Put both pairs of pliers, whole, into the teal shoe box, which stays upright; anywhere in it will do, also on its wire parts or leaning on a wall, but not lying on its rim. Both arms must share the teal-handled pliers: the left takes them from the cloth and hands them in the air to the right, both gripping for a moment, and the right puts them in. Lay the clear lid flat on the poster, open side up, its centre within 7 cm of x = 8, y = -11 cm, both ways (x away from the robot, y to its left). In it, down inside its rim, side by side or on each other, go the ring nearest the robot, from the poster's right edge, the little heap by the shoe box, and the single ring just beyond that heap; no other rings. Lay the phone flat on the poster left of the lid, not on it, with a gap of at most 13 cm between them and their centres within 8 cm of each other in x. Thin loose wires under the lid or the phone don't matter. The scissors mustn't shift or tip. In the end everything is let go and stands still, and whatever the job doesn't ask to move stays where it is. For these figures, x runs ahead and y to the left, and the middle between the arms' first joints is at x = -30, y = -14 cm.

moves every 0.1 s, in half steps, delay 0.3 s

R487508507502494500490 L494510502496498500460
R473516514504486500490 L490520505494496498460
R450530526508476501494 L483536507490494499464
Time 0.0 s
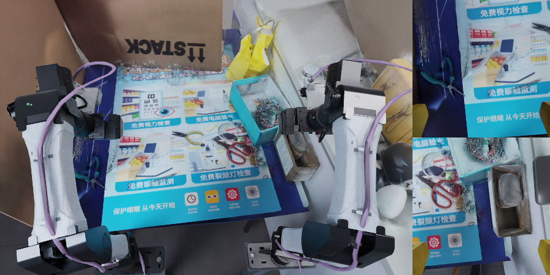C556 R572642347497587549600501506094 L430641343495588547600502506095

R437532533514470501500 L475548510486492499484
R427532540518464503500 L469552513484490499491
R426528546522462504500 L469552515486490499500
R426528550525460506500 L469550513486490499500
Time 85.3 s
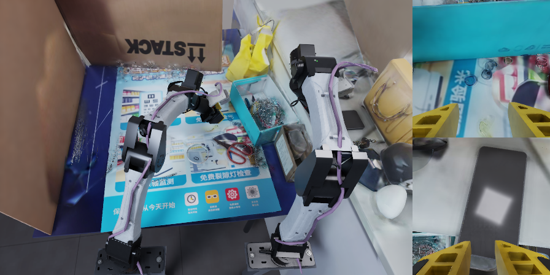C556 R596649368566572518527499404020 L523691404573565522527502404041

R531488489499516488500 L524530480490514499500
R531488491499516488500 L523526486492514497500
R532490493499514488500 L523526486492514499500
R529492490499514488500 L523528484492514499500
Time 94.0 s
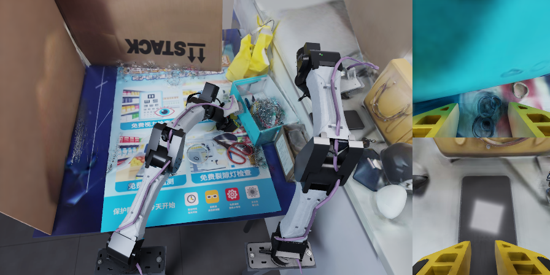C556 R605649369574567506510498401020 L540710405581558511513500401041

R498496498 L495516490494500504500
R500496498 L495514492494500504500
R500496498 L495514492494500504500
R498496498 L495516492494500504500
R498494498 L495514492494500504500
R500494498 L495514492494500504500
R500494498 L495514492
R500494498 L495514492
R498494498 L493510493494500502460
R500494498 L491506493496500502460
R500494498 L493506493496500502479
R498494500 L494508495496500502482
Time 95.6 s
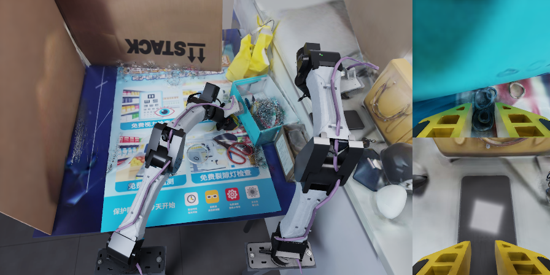C556 R605649369574567506510498401020 L540710405581558510513500401019

R498494500 L477418494
R500494498 L472392498
R500494500 L479394508508500495490
R500494498 L489400517515502491490
R500494500 L492418523517500491490
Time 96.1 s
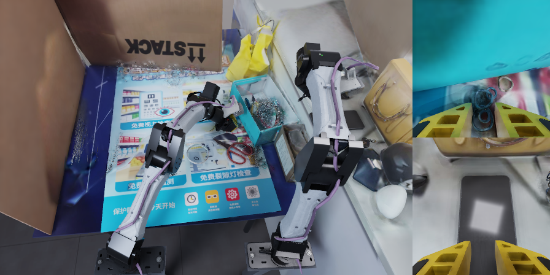C556 R605649369574567506510498401020 L538710401577563505513492401019

R500494498 L494434525517500491490
R498494500 L494438525515500491490
R500494500 L494436527517500489490
R500494500 L496436528519500488490
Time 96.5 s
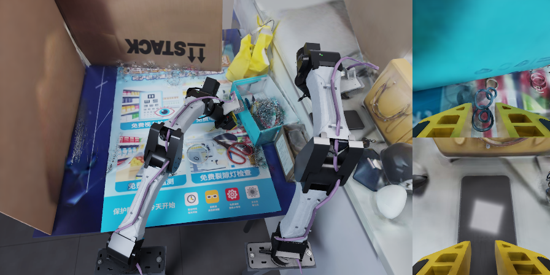C556 R605649369574567506510498401020 L537705400577564504512491401019

R500494498 L496442528519500488490
R498494498 L496442528517500489490
R498496500 L494442529519500488490
R500494500 L496442528519500488490
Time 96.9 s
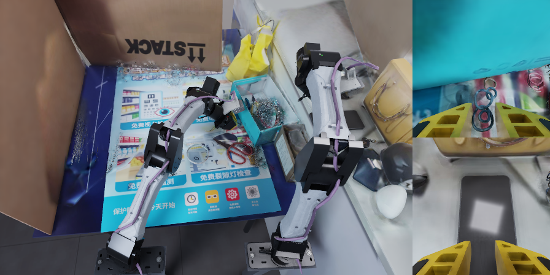C556 R605649369574567506510498401020 L537704400577564503512490401019

R500494500 L496442528519500488490
R500494498 L496442528519500488490
R500494500 L496442528519500488490
R498496500 L496442528519500488490
R500494498 L496442528519500488490
R500494498 L496446526517500489490
R500494500 L498454520513500491490
R498494500 L501470510507502493490
R498494500 L504484504503502494490
R500494498 L506490500
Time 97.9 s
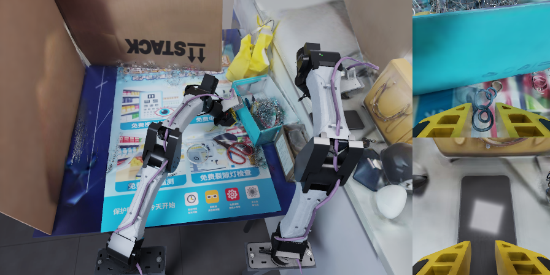C556 R605649369574567506510498401020 L536699403578562508513497401019

R500494498 L506490500
R498496500 L506492498
R498496500 L506494498
R500494498 L506494496
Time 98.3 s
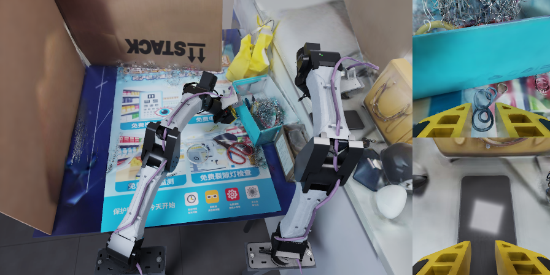C556 R605649369574567506510498401020 L536698404579561510513498401019

R500494500 L506494496
R500494498 L504494496
R498494500 L504494496
R498494500 L504494496
R500496498 L504494496
R500494500 L504494496
R498496500 L504494496
R500494500 L504496496
R500494500 L502498498
R500494500
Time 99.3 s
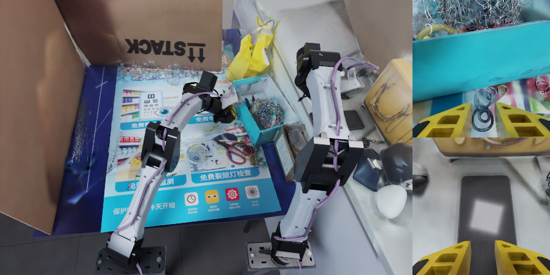C556 R605649369574567506510498401020 L536697403579560509513499401019

R498494500
R500494500502500500540 L489500487498496500490
R500496500502500500540 L478498478498492500490
R498494500502500500540 L459492465500484498490
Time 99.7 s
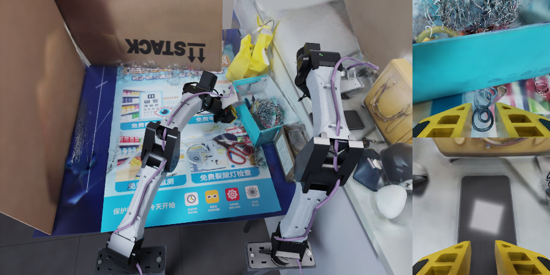C556 R605649369574567506510498401020 L537697403579560509513499401019

R498494500502500500536 L450478472506478498490
R500494500502500500527 L442476477510472497490
R500494500502500500510 L443478485512470499490
R498496500 L440488483510468499490
